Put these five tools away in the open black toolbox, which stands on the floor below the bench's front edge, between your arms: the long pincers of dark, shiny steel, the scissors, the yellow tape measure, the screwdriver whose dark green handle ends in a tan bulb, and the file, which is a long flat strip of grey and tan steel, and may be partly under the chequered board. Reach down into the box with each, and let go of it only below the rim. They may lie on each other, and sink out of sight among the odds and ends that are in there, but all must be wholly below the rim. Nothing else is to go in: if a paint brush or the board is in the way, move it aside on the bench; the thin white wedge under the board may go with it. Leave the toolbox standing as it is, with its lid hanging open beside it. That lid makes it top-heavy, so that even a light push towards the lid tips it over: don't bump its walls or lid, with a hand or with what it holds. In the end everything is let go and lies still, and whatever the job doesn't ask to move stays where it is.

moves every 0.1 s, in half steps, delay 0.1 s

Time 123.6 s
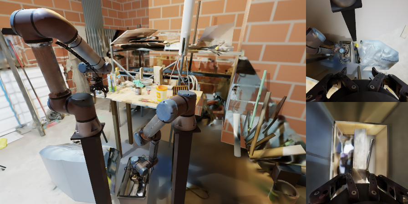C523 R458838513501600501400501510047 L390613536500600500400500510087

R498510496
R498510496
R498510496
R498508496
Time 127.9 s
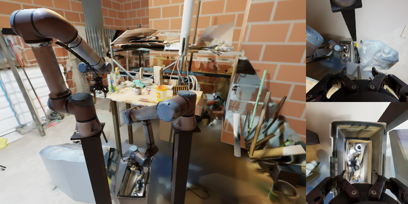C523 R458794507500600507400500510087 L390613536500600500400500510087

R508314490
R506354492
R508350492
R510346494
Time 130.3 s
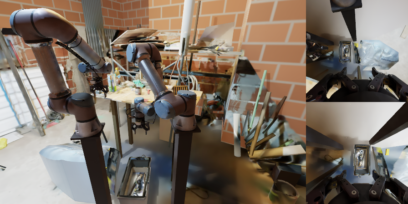C523 R476678506500600500400500510087 L390613536500600500400500510087

R552340512
R558328514
R546366510
R552364512
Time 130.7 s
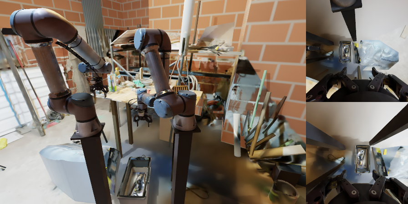C523 R482660507500600500400500509087 L390613536500600500400500510087

R558362516
R572352524
R584342532500498500500
R570378524
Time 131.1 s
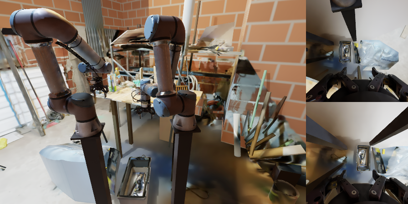C523 R489645510500600500400500509087 L390613536500600500400500510087

R578378530
R584378534
R596368544
R606358548
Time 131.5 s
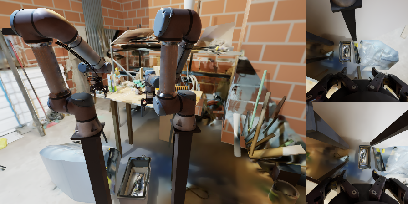C523 R500628514500600499400500508087 L390613536500600500400500510087

R584388538
R588384538
R592380540
R572404532
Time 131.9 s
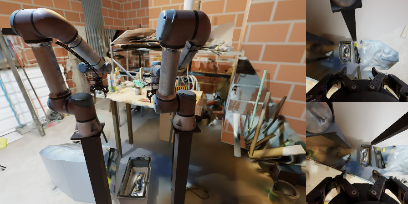C523 R509615519500600500400500508087 L390613536500600500400500510087

R554430522
R532458512
R518478506
R510490504
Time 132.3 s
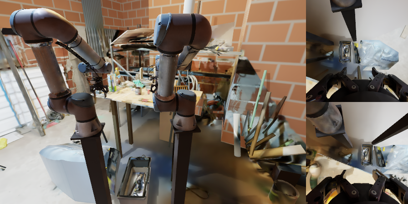C523 R515607521500600500400500508087 L390613536500600500400500510087

R506494502
R502496502
hold
hold
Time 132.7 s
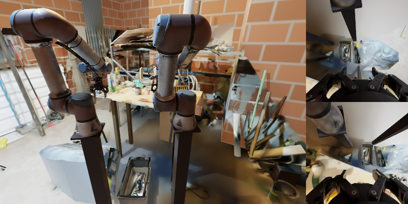C523 R516606522500600500400500508087 L390613536500600500400500510087

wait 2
R506504506
R528508520
R564514542
R606522564
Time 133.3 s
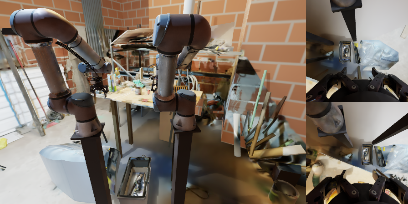C523 R519607524500600500400500508087 L390613536500600500400500510087

R650530579
R690536581
R720540573
R738544555
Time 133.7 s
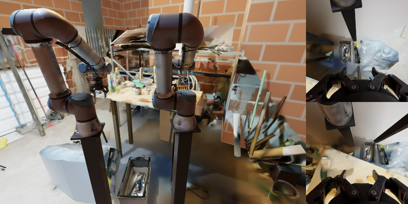C523 R539611534500600500400500508087 L390613536500600500400500510087

R742544533
R728542513
R696536497
R650528489
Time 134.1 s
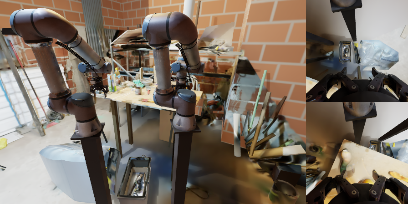C523 R564615538500600500400500508087 L390613536500600500400500510087

R598518488
R556512490
R528506494
R514504496
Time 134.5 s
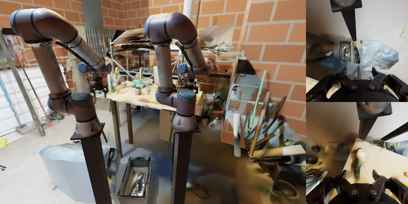C523 R575617537500600500400500508087 L390613536500600500400500510087

R506502496
R502502498
hold
hold
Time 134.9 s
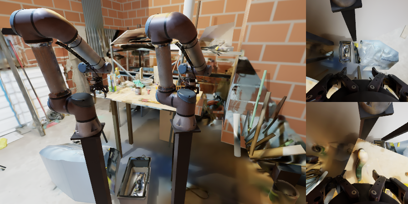C523 R576617536500600500400500508087 L390613536500600500400500510087

hold
R500512502500498500483
R502524506500498500482
R502534510500496500483
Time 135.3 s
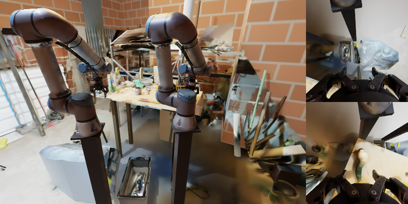C523 R576618536500600500400500508087 L390613536500600500400500510087

R502540514
R502538514500496500494
R500540510
R500542506
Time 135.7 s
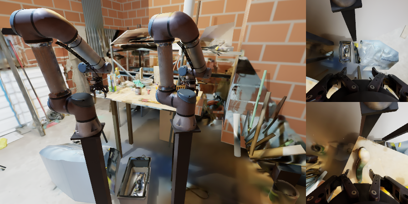C523 R577623538500600500400500506070 L390613536500600500400500510087

R498546504
R498544502
R498536502
R498528502
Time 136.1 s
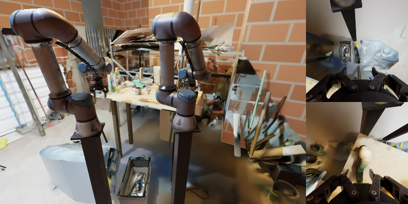C523 R577628538500600500400500506070 L390613536500600500400500510087

R500518502
R500510500
R500504500
hold
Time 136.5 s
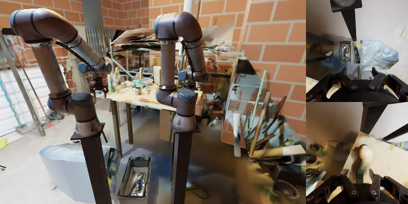C523 R577630538500600500400500506070 L390613536500600500400500510087

hold
hold
R500500502500500500460
R500500502500500500460
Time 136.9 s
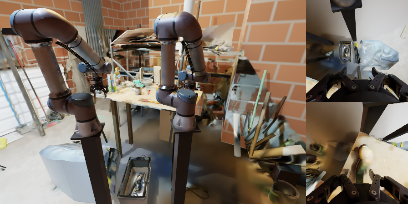C523 R577630538500600500400500506070 L390613536500600500400500510087

R500500502500500500460
hold
R500500502502500500460
R500500500502500500460
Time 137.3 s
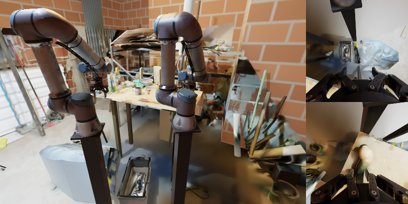C523 R577630538500600500400500506032 L390613536500600500400500510087

R498500500500500500468
R498500500500500500468
R498500500500500500468
hold
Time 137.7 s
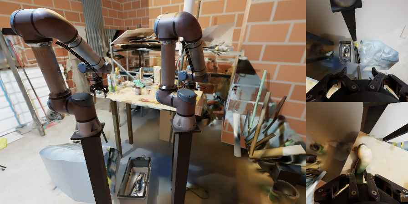C523 R576630538500600500400500506032 L390613536500600500400500510087

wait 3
R486456500
R474412500
R442378502
R414360502
R392354501
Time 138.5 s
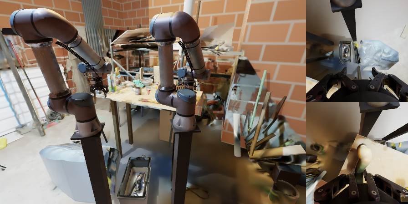C523 R572620538500600500400500506032 L390613536500600500400500510087

R410388502
R402390500
R398388500
R386376501
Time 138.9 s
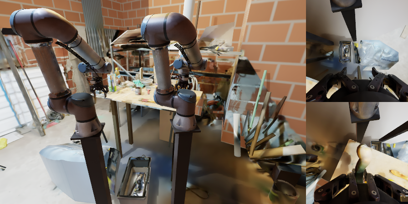C523 R560606538500600500400500506032 L390613536500600500400500510087

R376366501
R402394502
R398392500
R396388500
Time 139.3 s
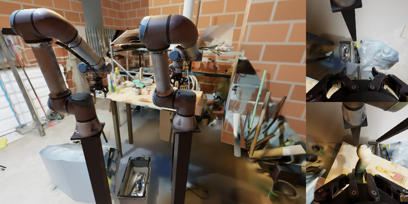C523 R545590539500600500400500506032 L390613536500600500400500510087

R384376501
R408400502
R434428502
R462458500
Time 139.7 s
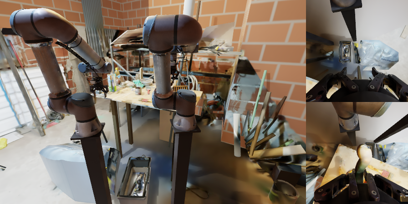C523 R534578539500600500400500506032 L390613536500600500400500510087

R482478500
R492490500
R498494502
hold
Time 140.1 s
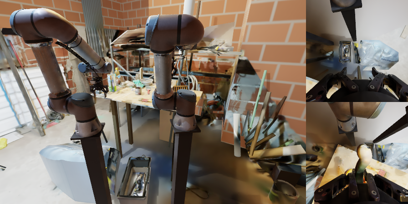C523 R532576539500600500400500506032 L390613536500600500400500510087

hold
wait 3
R492508500
R466522502
R426544502502502500490
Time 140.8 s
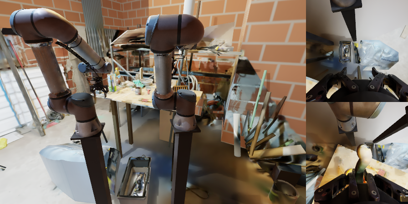C523 R531577539500600500400500506032 L390613536500600500400500510087

R378572495
R330596481504500500490
R290618457
R328598457
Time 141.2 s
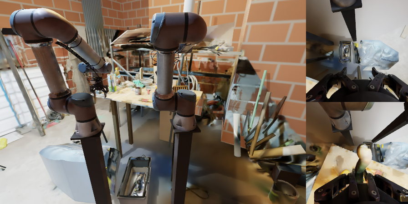C523 R513587538500600501400500506032 L390613536500600500400500510087

R312608429504500500490
R306614397
R297624365504500502490
R341598383
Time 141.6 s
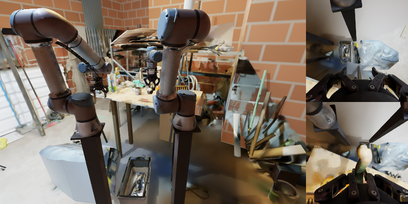C523 R493598530500600502400499506032 L390613536500600500400500510087

R353596367
R375588363504500502490
R391582363
R417566386
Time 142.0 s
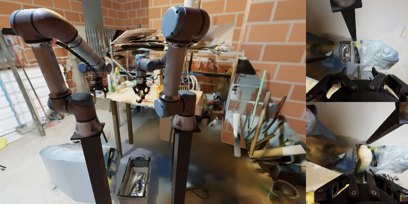C523 R473611512498600504400498506032 L390613536500600500400500510087

R446546418
R470528450
R486514472
R496508486
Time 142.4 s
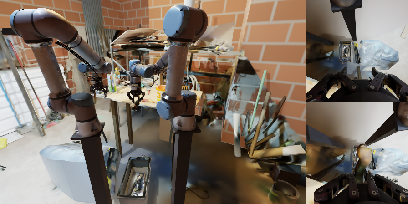C523 R468615505498600504400498506032 L390613536500600500400500510087

R500504494
hold
hold
hold
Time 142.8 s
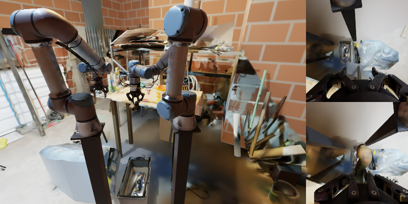C523 R468616504499600505400498506032 L390613536500600500400500510087

hold
R496504502
R486522500
R472550498
R454586492
R440622480
R432658466500500498490
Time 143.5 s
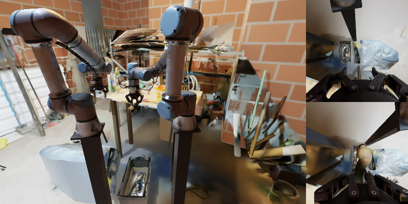C523 R463625503499600505400498506032 L390613536500600500400500510087

R430688448
R436712428500500496490
R450726410
R467734392500502496490
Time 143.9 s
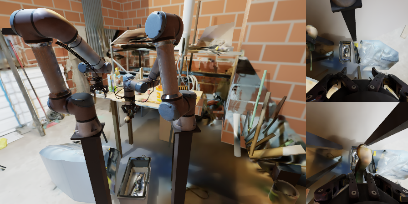C523 R455649496500600505400500506032 L390613536500600500400500510087

R482678412
R498674404502502496490
R512666400
R524664396
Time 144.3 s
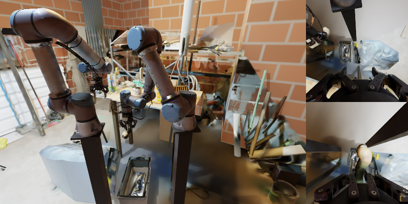C523 R454668486501600505400501507032 L390613536500600500400500510087

R534654398
R538630410502500498490
R534598430
R524562454
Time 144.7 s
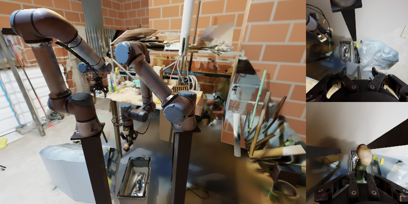C523 R458687474502600506400502507032 L390613536500600500400500510087

R514536472
R508518486
R504510492
R502504496
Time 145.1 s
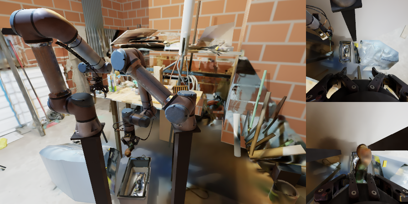C523 R459690471502600506400502507032 L390613536500600500400500510087

hold
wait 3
R494508504
R480530518
R462566538504500500490
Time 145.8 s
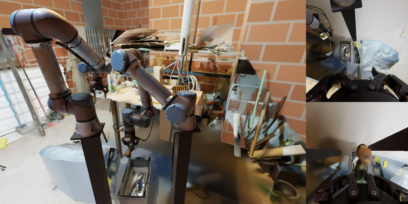C523 R459692471503600506400502507032 L390613536500600500400500510087

R442610560
R428658582508502500490
R422704598512502502490
R426746606514502502490
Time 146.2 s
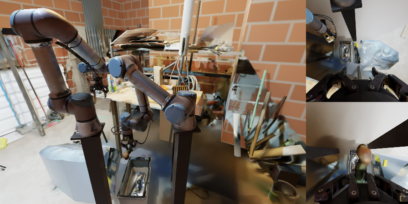C523 R451709480502600509400502507032 L390613536500600500400500510087

R446700584512502502490
R460724582512502500490
R480742576512502500490
R488696558510502500490
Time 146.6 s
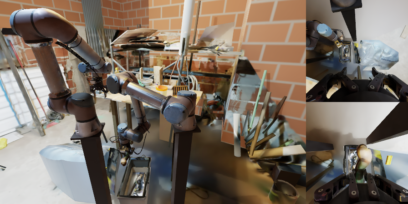C523 R445732489502599514400501508032 L390613536500600500400500510087

R504720554512502500490
R524732548512502500490
R542748540512502500490
R538696530510502500490
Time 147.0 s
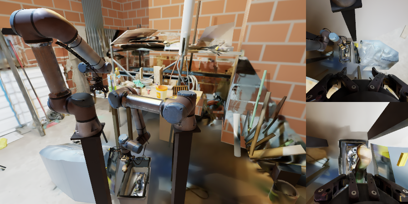C523 R446763496502598519400501509032 L390613536500600500400500510087

R550686520510502500490
R554666512510502500490
R556650506508502500490
R548618504506500500490
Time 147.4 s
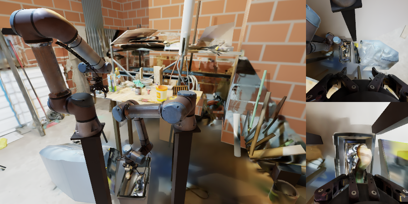C523 R453784497502597522400500509032 L390613536500600500400500510087

R534580502
R520546502
R510524502
R504510502
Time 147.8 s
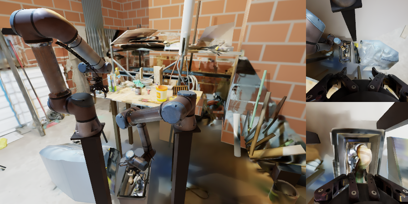C523 R456791497502597524400500509032 L390613536500600500400500510087

R502504504
hold
hold
hold
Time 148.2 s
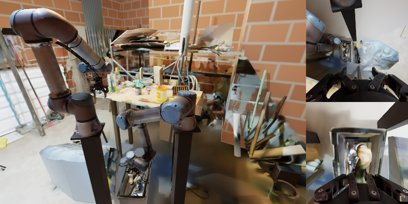C523 R456792498502597524400500509032 L390613536500600500400500510087

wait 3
R500506500
R498514500
R498522500498500500490
R500530500
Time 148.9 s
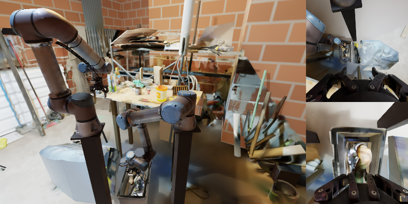C523 R456793498502597524400500509032 L390613536500600500400500510087

R502534498496500500490
R502536498
R502536496494500500490
R502536498494500500490
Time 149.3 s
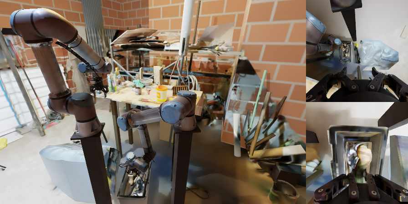C523 R456796498502597523400500509032 L390613536500600500400500510087

R502536498494500500490
R502536498494500502490
R500536498
R500536496494500502490
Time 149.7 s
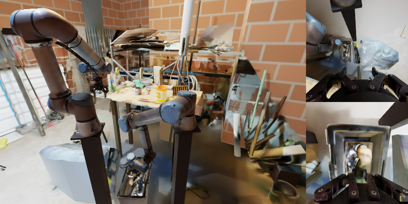C523 R456800499502598521400500509032 L390613536500600500400500510087

R500528496
R500528496
R502530496
R502532498496500500490
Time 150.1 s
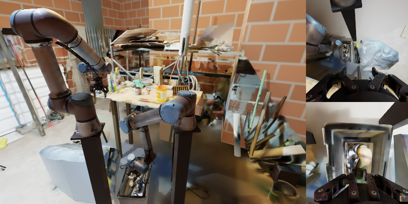C523 R456804499502598519400500509032 L390613536500600500400500510087

R502534498
R502536498494500500490
R502536498494500500490
R502536498494500500490
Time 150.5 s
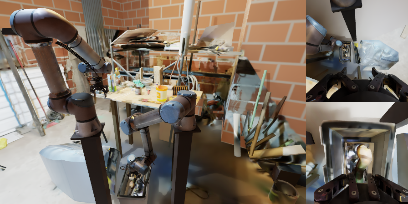C523 R456807499502598518400500509032 L390613536500600500400500510087

R500536496
R500536496494500500490
R500536496
R502536498
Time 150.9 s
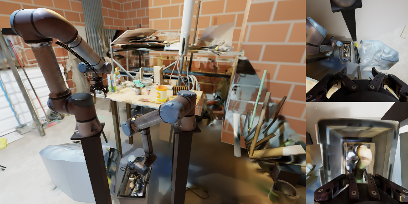C523 R456811499502599516400500510032 L390613536500600500400500510087

R502536498494500500490
R502528498
R502528496
R500528496494500502490
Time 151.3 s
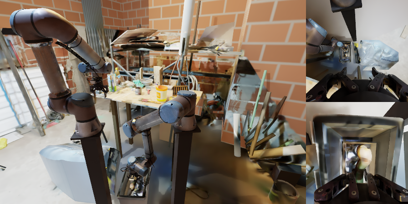C523 R456815499502599515400500510032 L390613536500600500400500510087

R500532496
R500534498494500502490
R502534498494500502490
R502536498494500500490
